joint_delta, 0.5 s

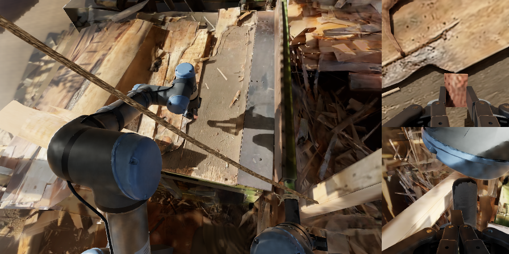R joints -39 -29 -135 -118 66 -130, 225 -329 246, 21 -40 -89, -1 91 -41, 0. L joints -90 -126 -86 -58 90 -69, 682 86 58, 0 0 -100, 93 -37 0, 26. Camera 161 -121 861, 48 22 -85, 23 -97 -12

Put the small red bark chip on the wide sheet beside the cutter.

R500500500500500500499 L558414639446501558474
